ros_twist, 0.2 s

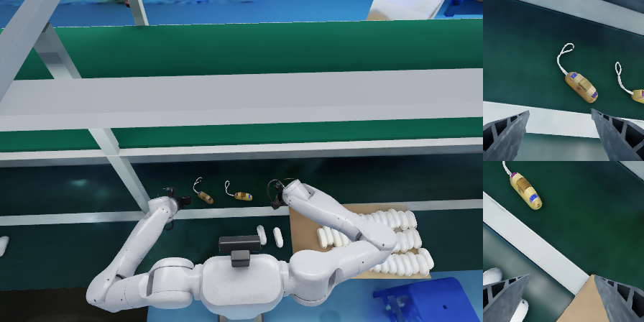R 415 -199 174, 38 11 -92, 59 -79 15, 57. L 422 252 173, 55 -15 -82, 9 -97 23, 58. Camera -173 9 1390, 55 -3 -83, -4 -100 0

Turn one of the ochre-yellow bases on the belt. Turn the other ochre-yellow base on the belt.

right_twist: {linear: {x: 0.021, y: 0.040, z: -0.025}, angular: {x: -0.11, y: 0.09, z: 0.14}}
right_gripper: {position: 0.056}
left_twist: {linear: {x: 0.026, y: -0.023, z: -0.023}, angular: {x: -0.07, y: 0.17, z: 0.18}}
left_gripper: {position: 0.056}
